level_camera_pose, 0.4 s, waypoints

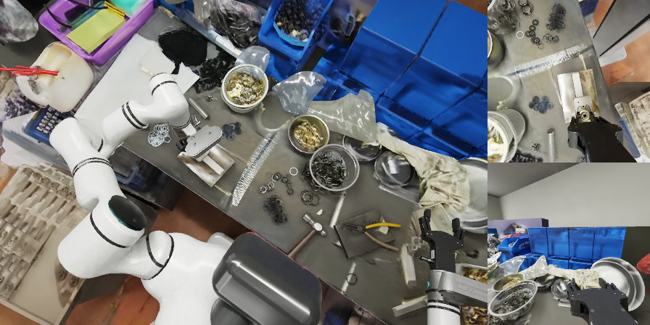R 491 740 56, 32 26 91, 95 -3 -32, 64. L -155 861 293, 1 100 -1, -78 0 -62, 27. Camera 933, 0 96 27, 100 0 0
R623685264532526591595497468064 L461715323501600499422500438027

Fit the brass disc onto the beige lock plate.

L461715323501600499422500438042
